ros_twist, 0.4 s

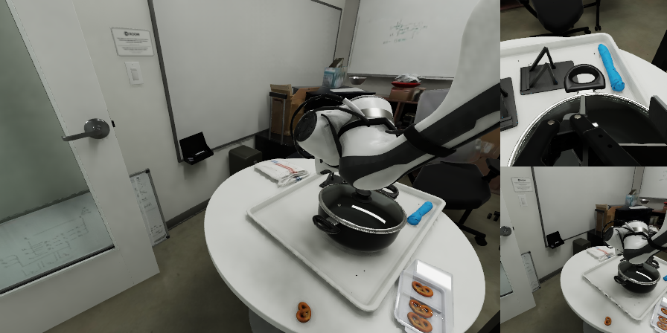R 583 -118 217, -31 -79 -52, -93 37 1, 65. Camera 476 533 532, 62 -63 -47, -71 -70 -1

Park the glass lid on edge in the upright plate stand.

twist: {linear: {x: 0.024, y: 0.040, z: -0.007}, angular: {x: -0.13, y: 0.03, z: -0.03}}
gripper: {position: 0.071}
